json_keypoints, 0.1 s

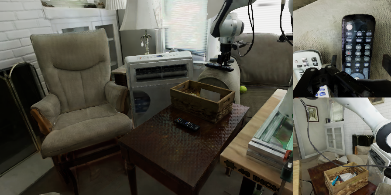R 503 -502 151, 3 0 -100, 0 100 0, 78. Camera -20 682 523, 68 -59 -44, -68 -73 -7
{"arm": {"points": [499.1, -502.1, 270.5, 502.5, -550.6, 150.4, 503.0, -452.9, 150.7]}}

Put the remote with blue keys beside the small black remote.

{"arm": {"points": [502.0, -504.6, 265.6, 505.2, -535.7, 146.1, 506.1, -477.5, 145.2]}}
